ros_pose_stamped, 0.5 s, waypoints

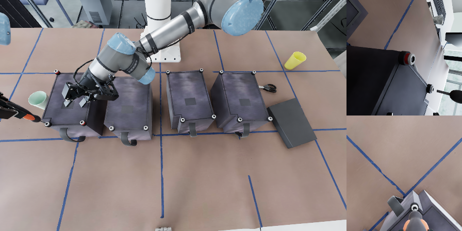R 592 -433 291, -1 4 -100, -72 -70 -2, 34. L 517 -335 192, 38 -73 -57, 37 -44 82, 55. Camera 807 9 705, -40 7 -91, 6 100 5
right_pose: {position: {x: 0.5916, y: -0.4330, z: 0.2909}, orientation: {x: -0.921, y: 0.389, z: 0.011, w: 0.017}}
right_gripper: {position: 0.0337}
left_pose: {position: {x: 0.5167, y: -0.3351, z: 0.1919}, orientation: {x: 0.844, y: 0.266, z: 0.083, w: 0.458}}
left_gripper: {position: 0.0554}

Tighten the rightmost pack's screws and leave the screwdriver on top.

right_pose: {position: {x: 0.5887, y: -0.4336, z: 0.2993}, orientation: {x: -0.998, y: -0.065, z: 0.014, w: 0.015}}
right_gripper: {position: 0.0099}
left_pose: {position: {x: 0.5160, y: -0.3330, z: 0.1880}, orientation: {x: 0.846, y: 0.266, z: 0.082, w: 0.454}}
left_gripper: {position: 0.0557}
